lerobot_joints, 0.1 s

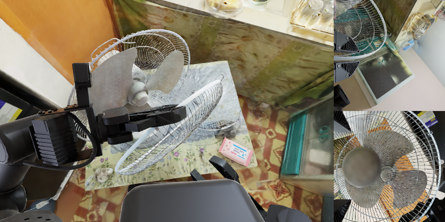R joints 7 -84 78 -149 42 21 -50, 203 -74 313, 72 69 6, 28 -37 88, 108. L joints -19 49 -2 -148 151 38 42, 284 -4 522, 30 -93 -19, -52 -33 79, 17. Camera 143 21 898, 35 1 -94, 2 -100 0
{"right_j1.pos": 6.5, "right_j2.pos": -83.8, "right_j3.pos": 78.2, "right_j4.pos": -149.0, "right_j5.pos": 42.1, "right_j6.pos": 21.1, "right_j7.pos": -49.6, "right_grip.pos": 100, "left_j1.pos": -18.7, "left_j2.pos": 49.5, "left_j3.pos": -2.1, "left_j4.pos": -148.3, "left_j5.pos": 151.3, "left_j6.pos": 38.2, "left_j7.pos": 42.0, "left_grip.pos": 15}

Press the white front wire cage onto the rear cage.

{"right_j1.pos": 5.6, "right_j2.pos": -82.6, "right_j3.pos": 77.4, "right_j4.pos": -149.3, "right_j5.pos": 41.7, "right_j6.pos": 21.5, "right_j7.pos": -48.8, "right_grip.pos": 100, "left_j1.pos": -23.7, "left_j2.pos": 50.1, "left_j3.pos": -5.1, "left_j4.pos": -146.9, "left_j5.pos": 153.8, "left_j6.pos": 36.9, "left_j7.pos": 43.5, "left_grip.pos": 0}
